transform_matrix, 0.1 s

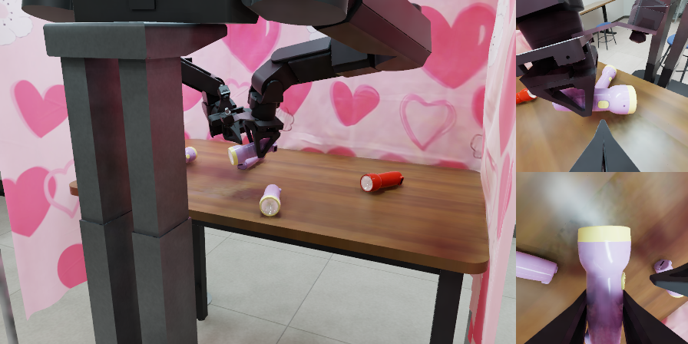R 388 37 102, 15 21 -97, 64 73 25, 35. L 403 95 118, -58 -71 -39, -70 68 -21, 0. Camera -569 -399 377, 87 40 -30, 42 -91 0
right matrix: -0.757 0.637 0.148 0.388 0.653 0.728 0.207 0.037 0.024 0.254 -0.967 0.102; gripper: 0.035
left matrix: -0.415 -0.699 -0.582 0.403 -0.147 0.684 -0.715 0.095 0.898 -0.211 -0.387 0.118; gripper: 0.000

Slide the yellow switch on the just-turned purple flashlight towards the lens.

right matrix: -0.759 0.635 0.142 0.386 0.650 0.731 0.207 0.036 0.028 0.250 -0.968 0.101; gripper: 0.020
left matrix: -0.414 -0.699 -0.583 0.394 -0.143 0.683 -0.717 0.082 0.899 -0.214 -0.383 0.118
